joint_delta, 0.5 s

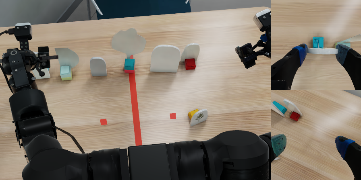R joints 43 66 -49 61 69 32 -32, 392 -342 223, 63 26 -74, 39 -92 0, 76. L joints -49 -19 1 28 -9 -17 40, 475 272 131, 59 -2 -81, -3 -100 0, 47. Camera -154 39 1120, 44 -5 -90, -11 -99 0

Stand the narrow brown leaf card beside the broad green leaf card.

R500500500500500500500501 L486502508463510502476525
